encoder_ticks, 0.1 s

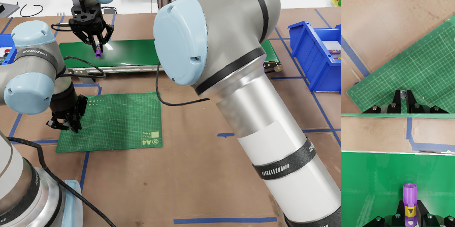R joints 126 -32 38 -100 -91 -147, 631 236 95, 6 2 -100, -5 100 2, 18. L joints -83 -90 -144 -36 90 -48, 342 280 24, 0 0 -100, 82 -57 0, 10. Camera -131 18 631, 65 -2 -76, -5 -100 -1
3483,1683,2486,914,1007,377,18,1105,1025,407,1639,3068,1501,10

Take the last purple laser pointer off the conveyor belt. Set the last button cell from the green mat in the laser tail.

3481,1638,2477,976,1004,472,0,1106,1077,427,1569,3068,1502,0
